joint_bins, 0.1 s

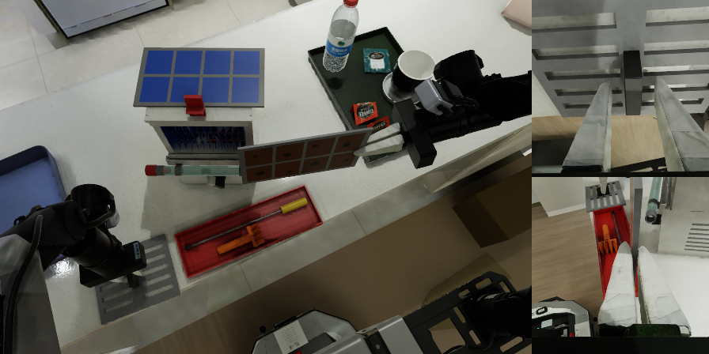R joints -9 112 -56 14 75 -68, 339 -208 217, 23 95 -23, 97 -25 -8, 4. L joints -11 137 -90 49 0 -6, 352 266 33, -17 2 -99, -8 -100 0, 30. Camera 174 48 717, 34 -16 -93, -42 -91 0

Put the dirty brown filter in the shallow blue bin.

136 134 116 138 126 128 0 128 126 129 127 128 128 88
